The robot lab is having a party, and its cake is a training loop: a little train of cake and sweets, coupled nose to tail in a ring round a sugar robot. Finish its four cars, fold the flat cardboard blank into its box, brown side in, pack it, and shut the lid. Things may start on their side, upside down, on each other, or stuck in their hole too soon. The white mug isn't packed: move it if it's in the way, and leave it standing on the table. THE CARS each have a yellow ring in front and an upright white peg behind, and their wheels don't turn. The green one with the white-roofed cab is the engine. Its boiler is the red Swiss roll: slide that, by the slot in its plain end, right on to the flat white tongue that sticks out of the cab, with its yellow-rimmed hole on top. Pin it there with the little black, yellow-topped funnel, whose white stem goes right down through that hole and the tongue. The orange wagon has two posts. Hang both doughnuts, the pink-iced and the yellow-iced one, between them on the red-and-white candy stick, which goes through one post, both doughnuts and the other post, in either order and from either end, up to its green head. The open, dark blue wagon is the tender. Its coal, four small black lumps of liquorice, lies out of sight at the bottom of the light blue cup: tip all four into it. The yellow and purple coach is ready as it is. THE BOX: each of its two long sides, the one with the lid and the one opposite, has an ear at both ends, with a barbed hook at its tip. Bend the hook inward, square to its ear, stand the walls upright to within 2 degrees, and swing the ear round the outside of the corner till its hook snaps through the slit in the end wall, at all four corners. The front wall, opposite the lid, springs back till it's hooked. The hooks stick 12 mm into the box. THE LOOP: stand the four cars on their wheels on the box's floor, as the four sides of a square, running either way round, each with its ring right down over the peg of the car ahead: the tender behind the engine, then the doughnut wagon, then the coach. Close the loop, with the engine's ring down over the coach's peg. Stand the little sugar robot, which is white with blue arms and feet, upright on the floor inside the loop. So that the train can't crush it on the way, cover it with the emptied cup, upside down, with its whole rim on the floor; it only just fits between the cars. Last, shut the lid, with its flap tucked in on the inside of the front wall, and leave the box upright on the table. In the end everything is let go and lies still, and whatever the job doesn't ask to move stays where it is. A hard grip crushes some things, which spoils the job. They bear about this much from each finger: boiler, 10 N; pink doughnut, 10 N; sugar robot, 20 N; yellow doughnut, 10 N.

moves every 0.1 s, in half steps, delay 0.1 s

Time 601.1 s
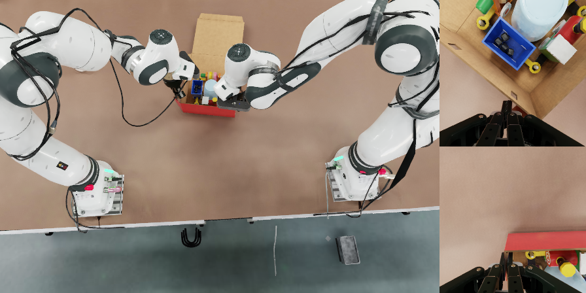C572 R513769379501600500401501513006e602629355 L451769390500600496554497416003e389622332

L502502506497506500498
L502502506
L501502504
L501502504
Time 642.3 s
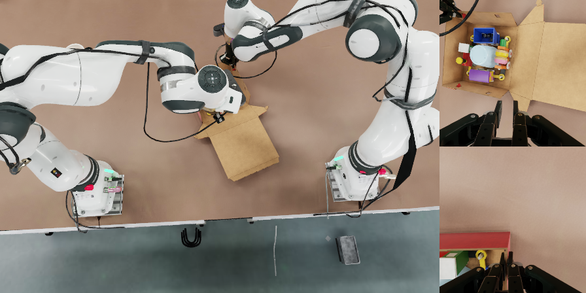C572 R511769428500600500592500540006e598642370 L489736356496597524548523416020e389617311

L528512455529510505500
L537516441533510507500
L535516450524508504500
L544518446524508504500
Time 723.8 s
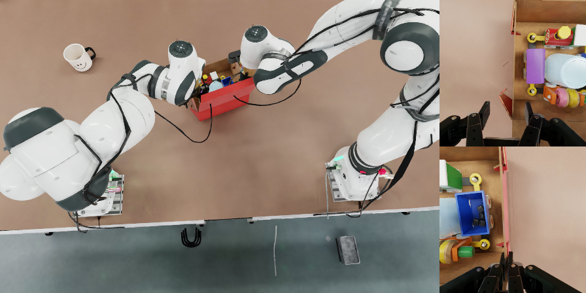C572 R525768395500600499593500536006e607627354 L469758376499600502593500536056e418634284

R499502493 L505498496
R499502493 L504500499
R499502493
R499502493
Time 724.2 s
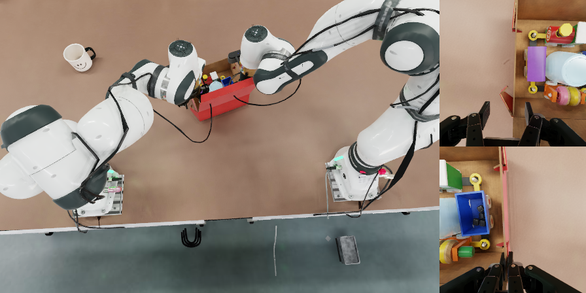C572 R525768395500600499593500536006e607627354 L469758375500600500593500537056e417633284

R499502493 L501502504
R499502493 L501500504
R499502493 L499500506
R499502493 L499500506
R499502493 L501500504
R499502493 L502500503
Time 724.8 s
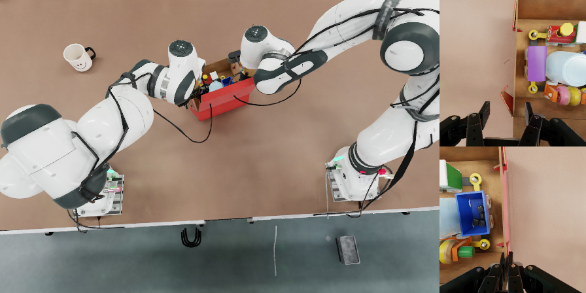C572 R525768395500600499593500536006e607627354 L469758375500600500593500537056e417633285

R499502493 L502500503
R499502493
R499502493
R499502493
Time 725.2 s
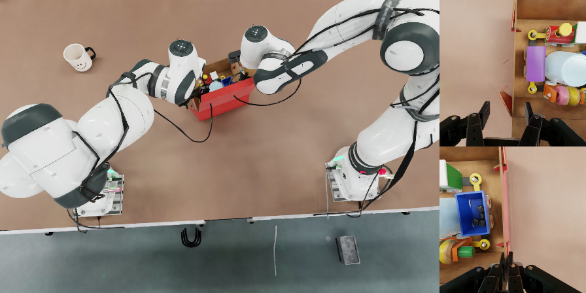C572 R525768395500600499593500536006e607627354 L470758375500600500593500537056e417633285

R499502493
R499502493 L492500509500488500460
R499502493 L486502518500476500460
R499502493 L480502526500466500460
R499502493 L476504528500460500463
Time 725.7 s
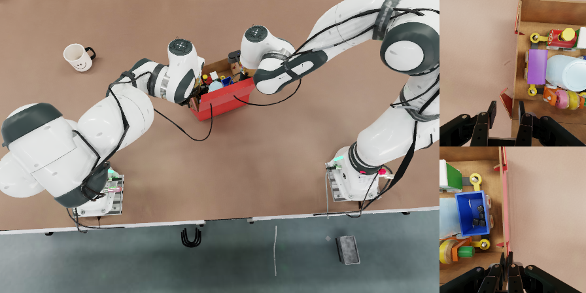C572 R525768395500600499593500536006e607627354 L469758376500600500591500543029e417633286

R499502493 L475506530502458499479
R499502493 L478506530502456499487
R499502493 L481518528503460500500
R499502493 L481528525503464500500
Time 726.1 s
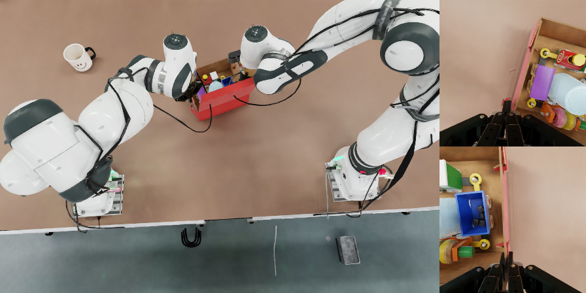C572 R525768395500600499593500536006e607627354 L465758380500600499580501560000e418633288

R499502493 L486540518503476500500
R499502493 L491546512504486502500
R499502493 L497544510506492501500
R499502493 L503538508506494501500
